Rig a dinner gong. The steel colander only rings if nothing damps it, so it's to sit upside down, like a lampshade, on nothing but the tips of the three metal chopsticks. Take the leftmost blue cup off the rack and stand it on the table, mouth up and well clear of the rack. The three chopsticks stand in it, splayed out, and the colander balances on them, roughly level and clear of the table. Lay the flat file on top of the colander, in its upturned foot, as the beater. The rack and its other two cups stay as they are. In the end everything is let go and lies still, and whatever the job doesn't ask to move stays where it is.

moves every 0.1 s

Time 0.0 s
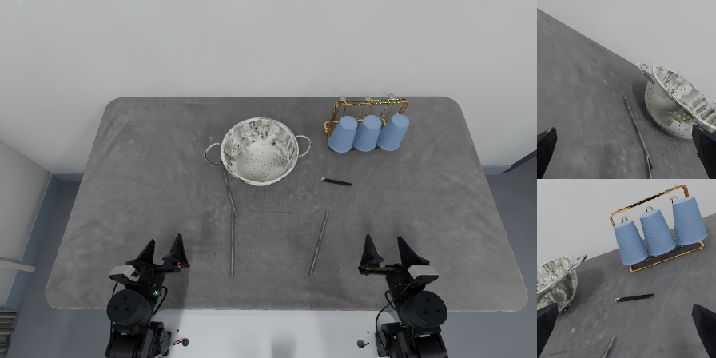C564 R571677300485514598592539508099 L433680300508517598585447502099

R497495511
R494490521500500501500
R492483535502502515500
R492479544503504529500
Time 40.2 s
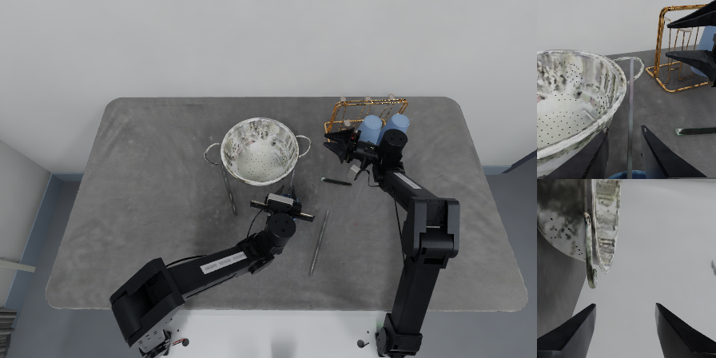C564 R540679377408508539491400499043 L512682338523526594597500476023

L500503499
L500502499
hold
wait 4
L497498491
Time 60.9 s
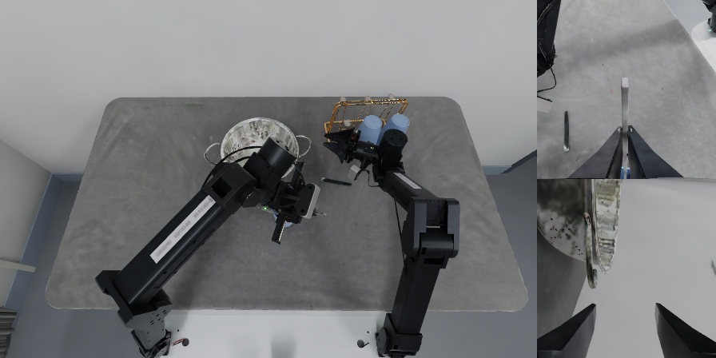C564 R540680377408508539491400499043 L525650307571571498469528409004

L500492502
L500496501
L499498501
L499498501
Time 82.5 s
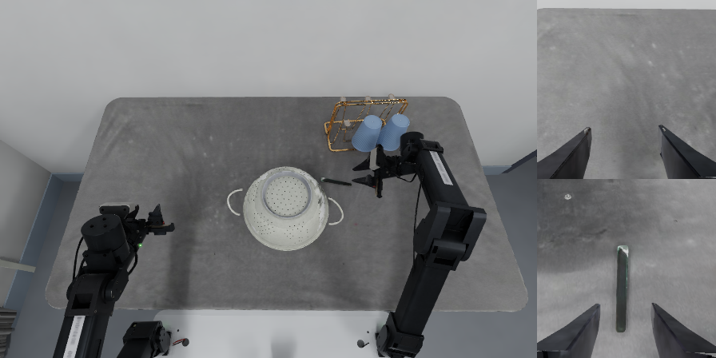C564 R566703357431571512518501598037 L425664315495557582600501505049

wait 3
R489507501
R478513503500499500500
R472517505
R475516507501498500500
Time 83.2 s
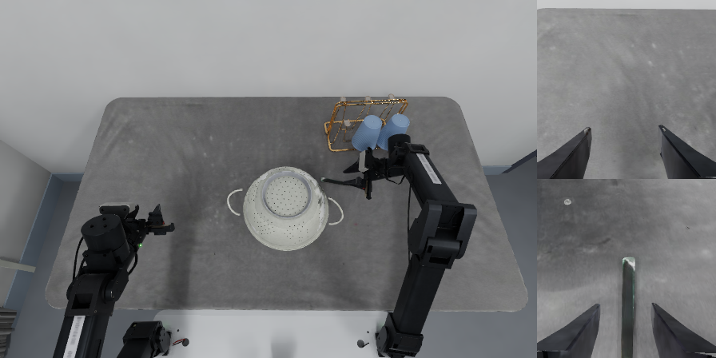C564 R559708358430571510517502599037 L425664315495557582600501505049

R483515506
R489511504
R493510503
R497511503
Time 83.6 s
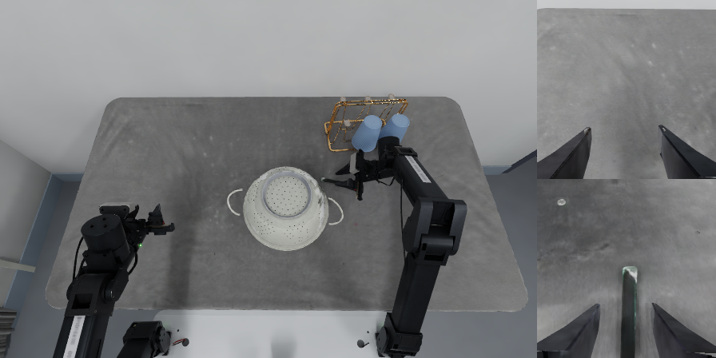C564 R554713358430571509516503599037 L425664315495557582600501505049

R499511503
R499510502
R499507502
R499507502
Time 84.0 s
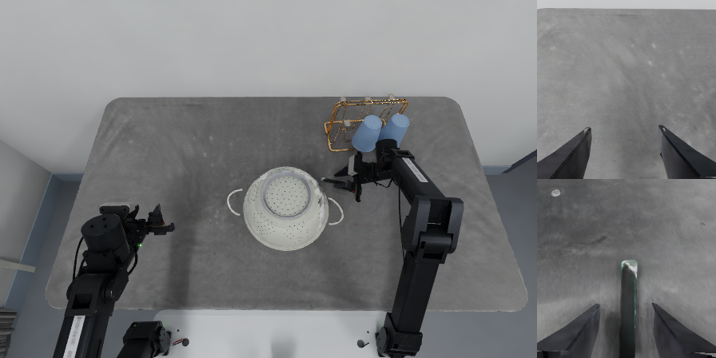C564 R554716359430571510517503599037 L425664315495557582600501505049

R500507501
R500509501
R500506502501499499463
R500504501501499499464
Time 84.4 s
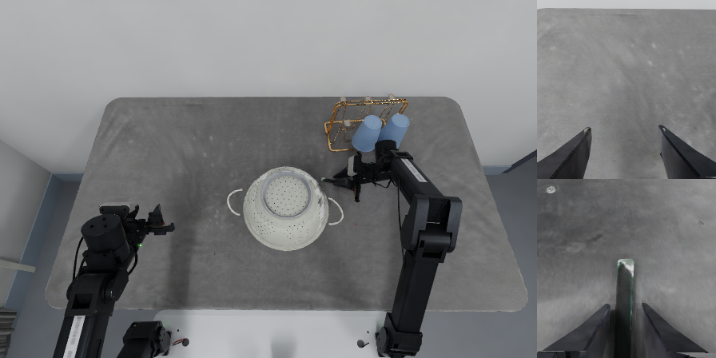C564 R554717359429570511516502599017 L425664315495557582600501505049

R501504499500499498478
R501504499500500498490
R501504499500500498490
R501504499500500498490
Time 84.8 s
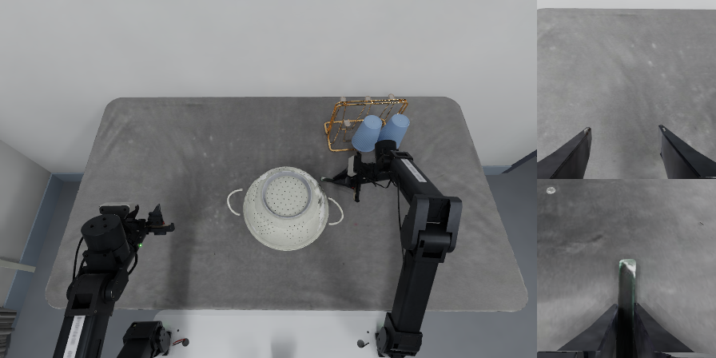C564 R554717359429570511516501599011 L425664315495557582600501505049

R501504499
R501504499
R501504499
R502503499
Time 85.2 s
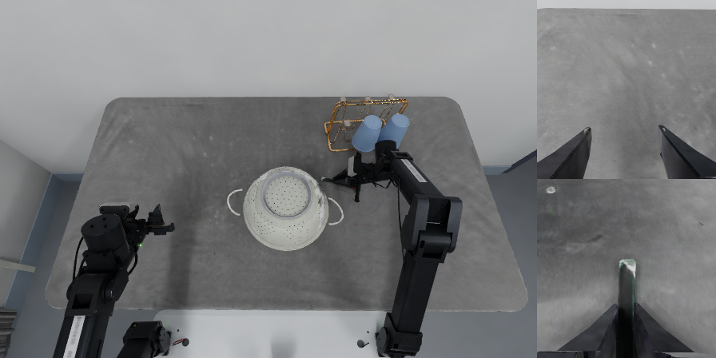C564 R554717359429570511516501599011 L425664315495557582600501505049

R502503499
R502503499
R502503499
R502503499
R502503499
R501503499
R501503499
R502503499
R502503499
R500489498
R499475497
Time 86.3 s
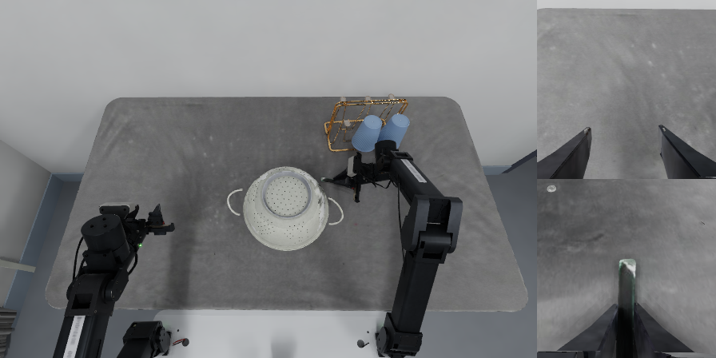C564 R554717359430570511516501599011 L425664315495557582600501505049

R494455496
R487437498501500504490
R481427499504499507490
R478429497503499508490
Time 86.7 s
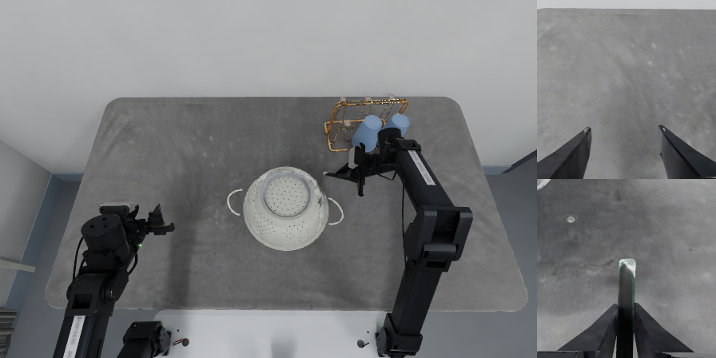C564 R552700357435575510516501599011 L425664315495557582600501505049

R474431494502500508490
R472432492502500508490
R470432491503499507490
R468434489503499507490
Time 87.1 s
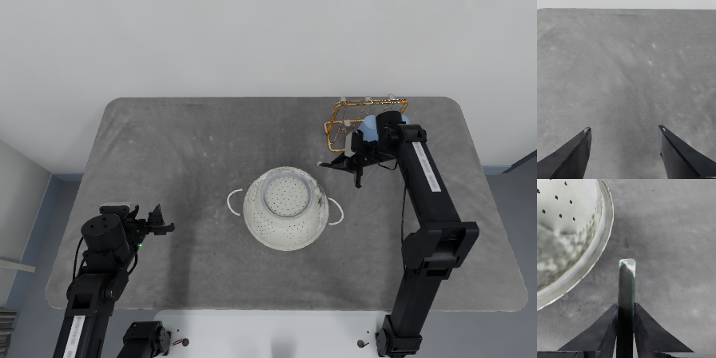C564 R544680355434574510516500599011 L425664315495557582600501505049

R466437485502499507490
R465438482502499507490
R463442476502498506490
R461446472502497505490
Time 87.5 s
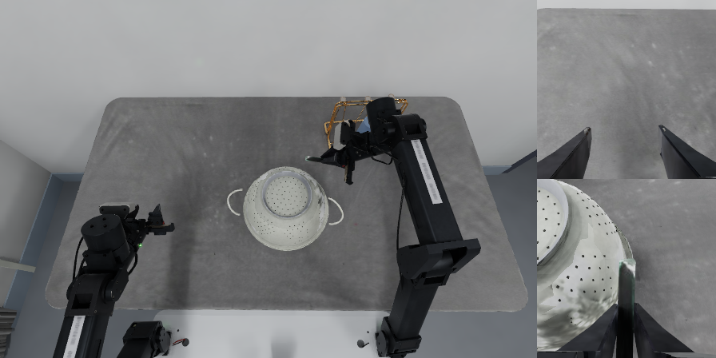C564 R533663348435575511515499599011 L425664315495557582600501505049

R463458471502497505490
R465469470501497506490
R469475473501498506490
R470481475502498506490
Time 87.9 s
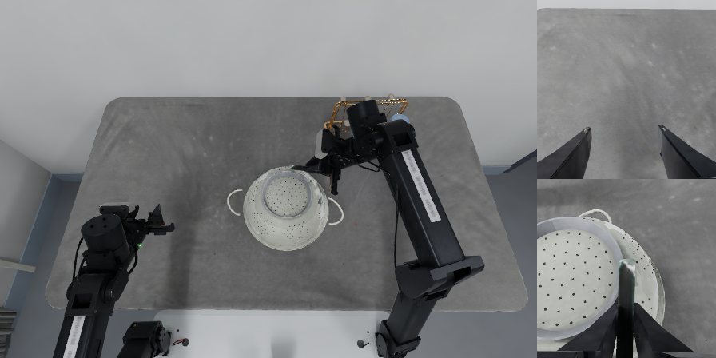C564 R522657338436576509512499599011 L425664315495557582600501505049

R472485477503498507490
R475487480503498507490
R478486484503498507490
R482485488502498507490
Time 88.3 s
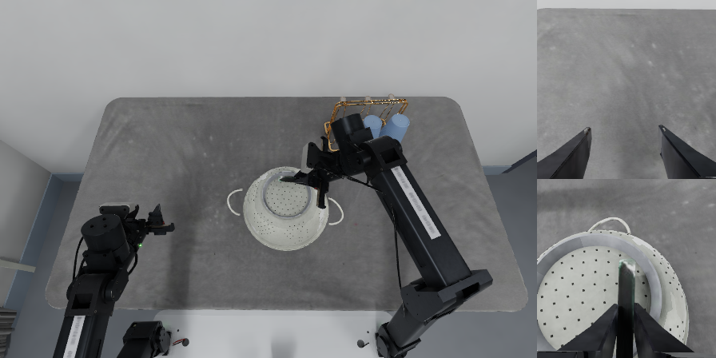C564 R515658331437577509511498599011 L425664315495557582600501505049

R484485490502498507490
R486486490502498507490
R487486490502498508490
R487485491502498508490
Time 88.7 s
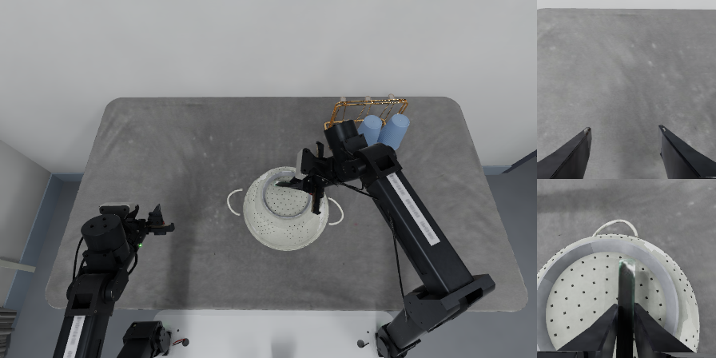C564 R513660328437577509512498599011 L425664315495557582600501505049

R488485492502498508490
R488485492502498508490
R488485492502498508490
R489484494502498507490
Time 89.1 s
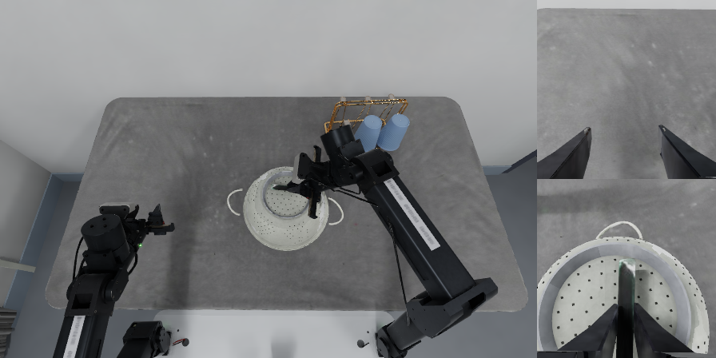C564 R512661326437577509512498599011 L425664315495557582600501505049

R491483496501498507490
R492483496501498508490
R493483496501497508490
R492483497501497508490
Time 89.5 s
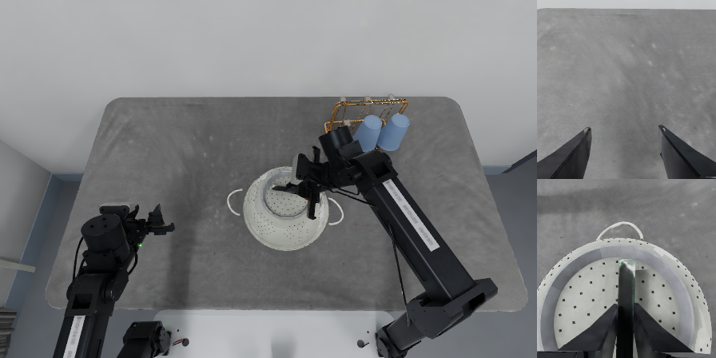C564 R511660326436577509512498599011 L425664315495557582600501505049

R492482496501497508490
R494486497501498506490
R497491498501499504490
R498495499
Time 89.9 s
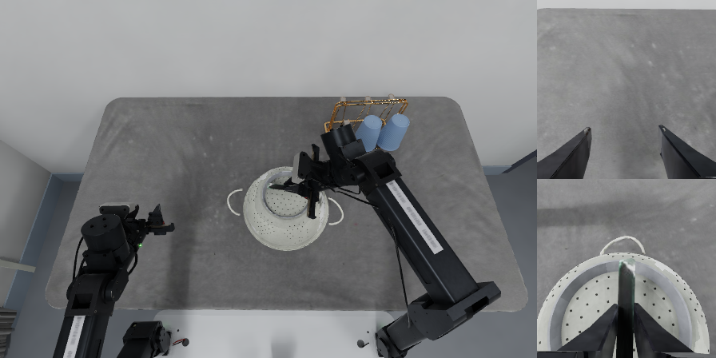C564 R509657325432573509510497599011 L425664315495557582600501505049

R499498500
hold
hold
hold
R499506499
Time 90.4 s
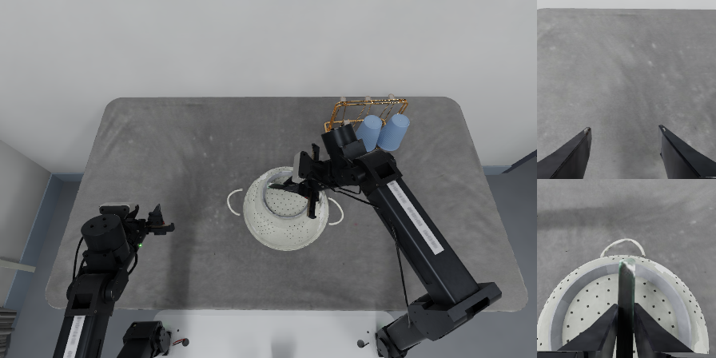C564 R509657325432573509510497599011 L425664315495557582600501505049

R499511498
R499509498
R499507499
R499506500
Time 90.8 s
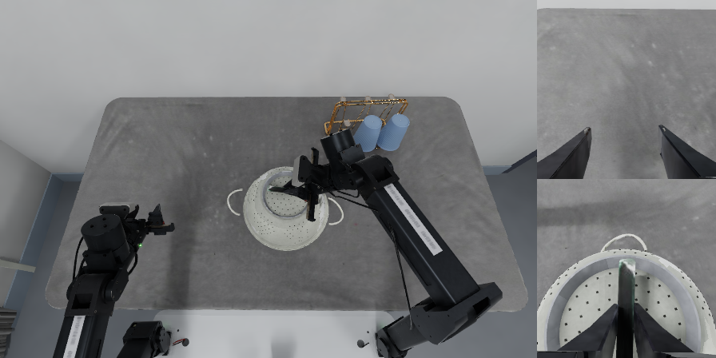C564 R509660325432573509511498599011 L425664315495557582600501505049

R499508500
R499508499
R499504499
R499504500
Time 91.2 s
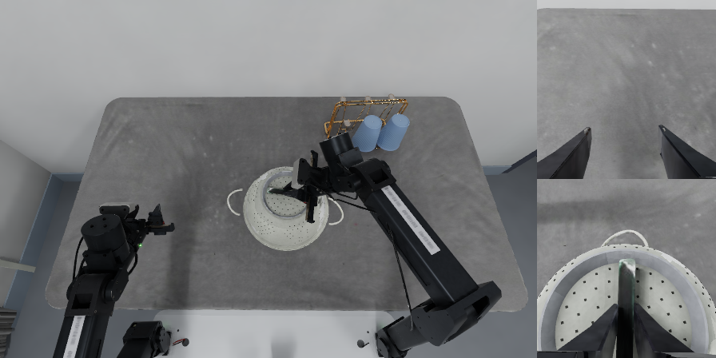C564 R509663325432573509511498599011 L425664315495557582600501505049

R499505500
R499505499
R499502499501499499516
R500500499501499499516
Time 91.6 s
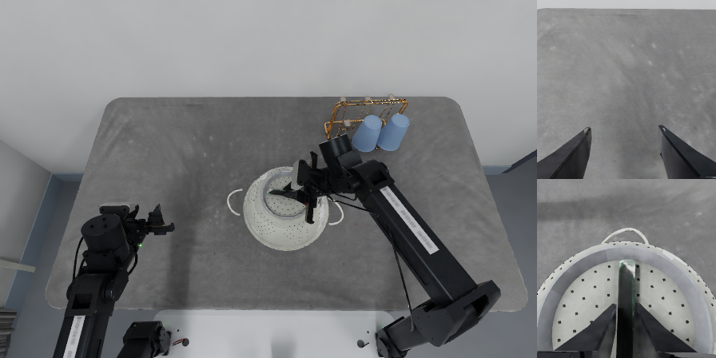C564 R509664325432573509511498599019 L425664315495557582600501505049

R500500499501500499512
hold
hold
hold
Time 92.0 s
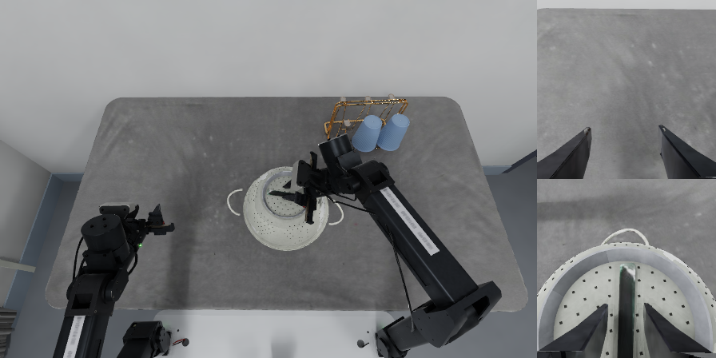C564 R509664325432573509511497599026 L425664315495557582600501505049

hold
hold
hold
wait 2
R500488500
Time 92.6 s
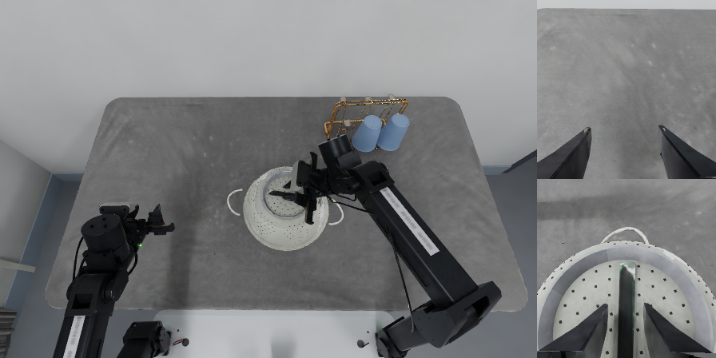C564 R509664325432573510511497599026 L425664315495557582600501505049

R500477500
R514467497
R529465493
R534472492
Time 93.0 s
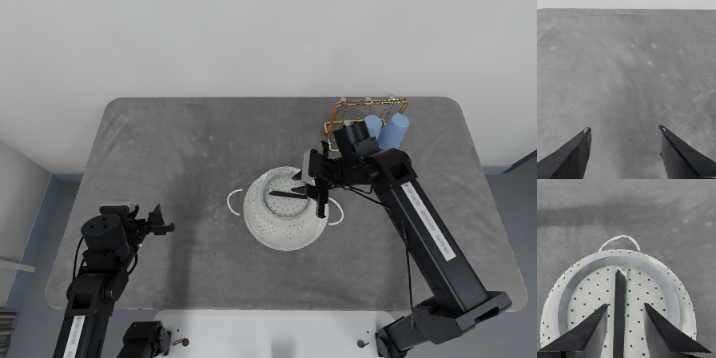C564 R515651325432573512512495599026 L425664315495557582600501505049

R530479490497499500500
R516491492497498500500
R506497495
R500500497
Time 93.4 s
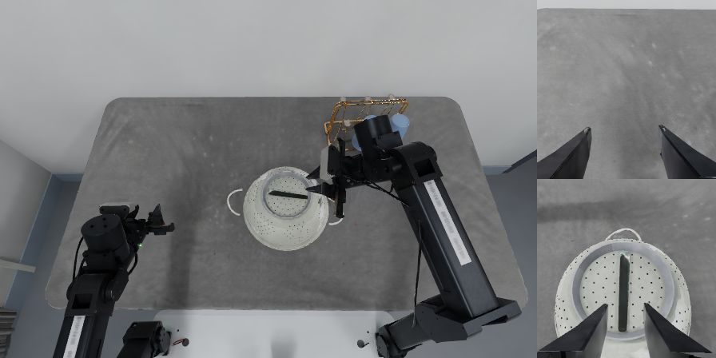C564 R521647323433573510511496599026 L425664315495557582600501505049

hold
hold
hold
hold
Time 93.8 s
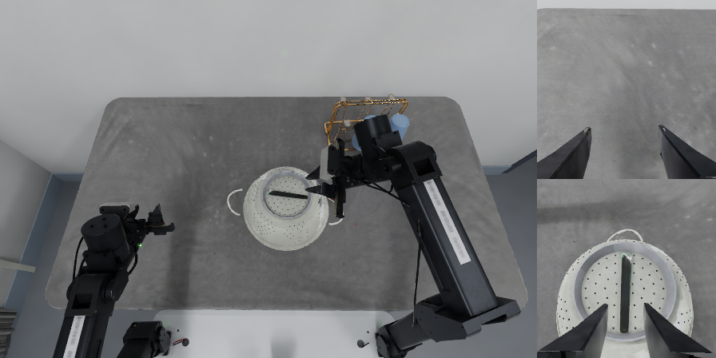C564 R521647322432573509510497599026 L425664315495557582600501505049

hold
hold
hold
hold
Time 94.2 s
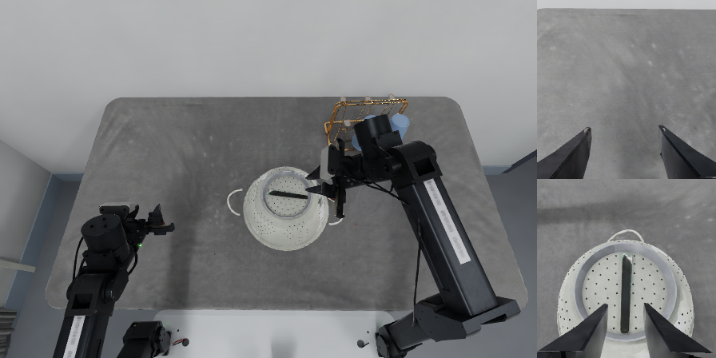C564 R521647322432573509510497599026 L425664315495557582600501505049

hold
hold
hold
hold
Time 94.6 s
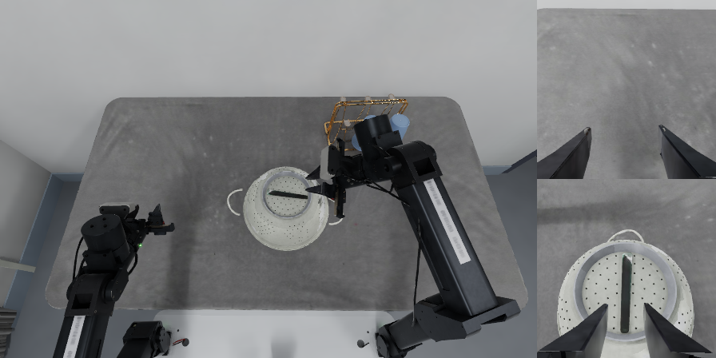C564 R521647322432573509510497599026 L425664315495557582600501505049

hold
hold
hold
hold
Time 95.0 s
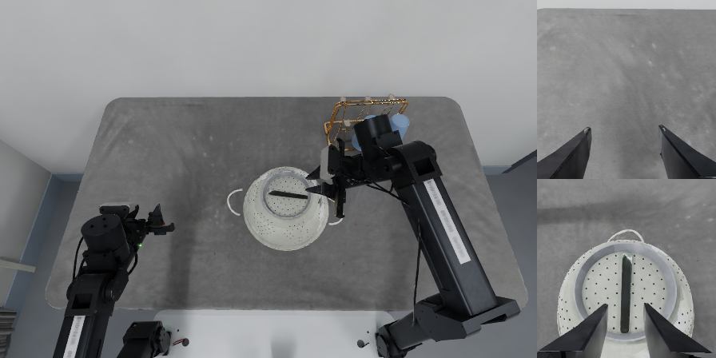C564 R521647322432573509510497599026 L425664315495557582600501505049

done
